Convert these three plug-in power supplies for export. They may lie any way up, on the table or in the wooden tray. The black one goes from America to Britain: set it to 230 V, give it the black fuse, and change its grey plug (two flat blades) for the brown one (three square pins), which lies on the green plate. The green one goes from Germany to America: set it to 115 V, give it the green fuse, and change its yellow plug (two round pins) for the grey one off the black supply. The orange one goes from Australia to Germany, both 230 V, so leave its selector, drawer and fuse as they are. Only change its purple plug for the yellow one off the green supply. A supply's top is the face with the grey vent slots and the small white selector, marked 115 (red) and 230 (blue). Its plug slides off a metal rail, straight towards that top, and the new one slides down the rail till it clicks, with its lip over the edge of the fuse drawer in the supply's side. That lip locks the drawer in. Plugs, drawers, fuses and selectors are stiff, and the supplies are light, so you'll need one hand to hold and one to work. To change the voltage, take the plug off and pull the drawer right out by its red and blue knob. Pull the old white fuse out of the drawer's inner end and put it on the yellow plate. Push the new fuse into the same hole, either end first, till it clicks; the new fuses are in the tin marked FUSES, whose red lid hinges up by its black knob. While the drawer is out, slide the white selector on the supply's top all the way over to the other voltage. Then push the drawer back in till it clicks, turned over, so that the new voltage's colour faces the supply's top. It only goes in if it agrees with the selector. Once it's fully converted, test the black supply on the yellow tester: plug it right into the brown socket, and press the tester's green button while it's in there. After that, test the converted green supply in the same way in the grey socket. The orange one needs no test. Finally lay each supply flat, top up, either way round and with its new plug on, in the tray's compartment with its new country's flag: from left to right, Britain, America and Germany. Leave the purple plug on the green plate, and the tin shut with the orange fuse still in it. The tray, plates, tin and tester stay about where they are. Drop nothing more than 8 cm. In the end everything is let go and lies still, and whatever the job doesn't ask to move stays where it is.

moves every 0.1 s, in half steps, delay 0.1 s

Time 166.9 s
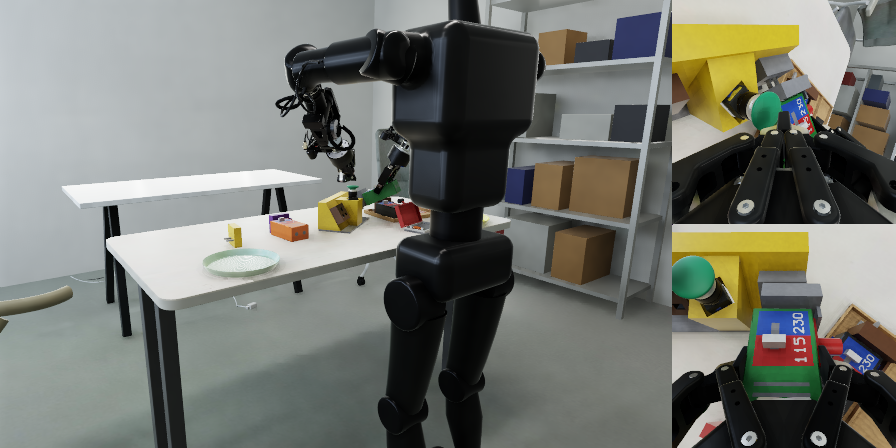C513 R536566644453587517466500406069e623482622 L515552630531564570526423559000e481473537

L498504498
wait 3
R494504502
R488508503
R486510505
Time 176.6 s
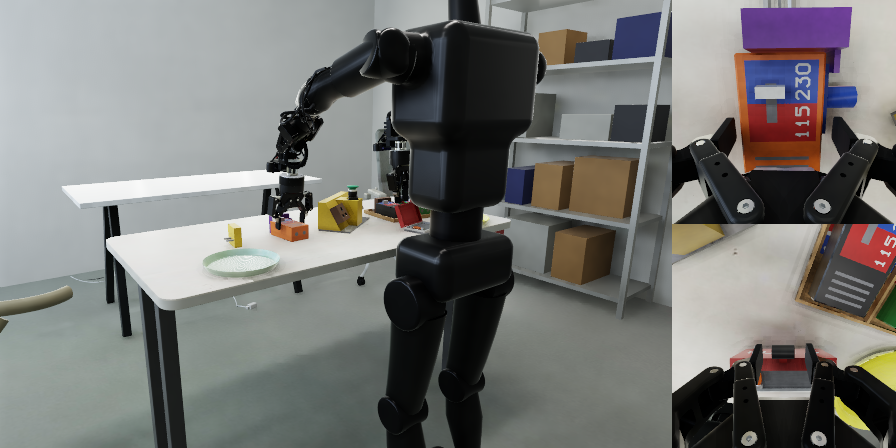C513 R555571630504600497435500424046e599466619 L465586593493599508577500563085e489487541

R500500500500500500460 L500500500500500500460
R500500500500500500467 L500500500500500500460
R500500500500500500478e479482490 L500500500500500500460
R511488491500500500478e491462491 L504486498500498500460
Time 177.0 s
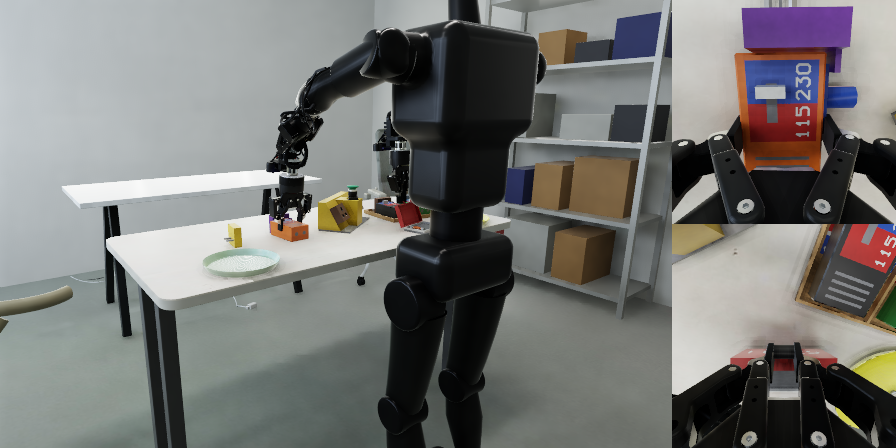C513 R555571630503600497435500424023e599465619 L465586593493599508577500563069e489486541

R524476480502498500478 L508472497500496500460
R534476472504500504490 L543472483500478500490
R540478469504502506490 L572480469502458502490
R547484465504502506490e530450496 L616490448500448496490
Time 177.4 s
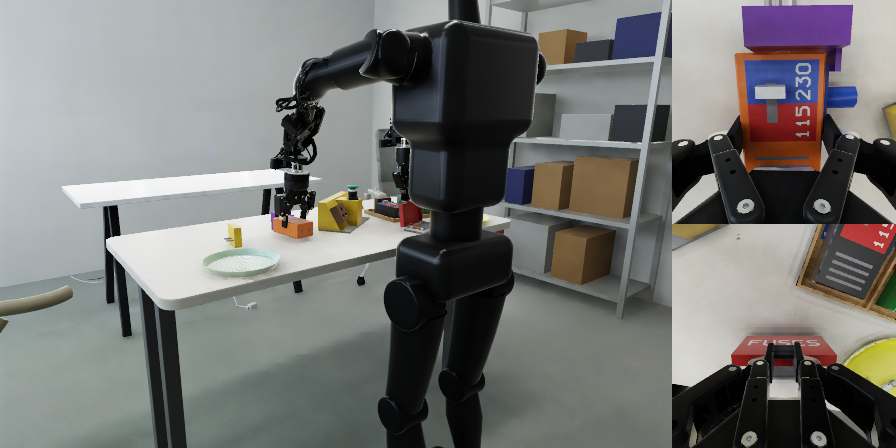C513 R560568625502600499435500424023e601458619 L471584590491599507569501573069e486478541

R547492463504500506490e523454494 L625490441500442498490
R547500463504500504490 L629492439498442498490
R547506463504502504490 L624494443498444498490
R547516463504502504490 L599496457498458498490e527490518
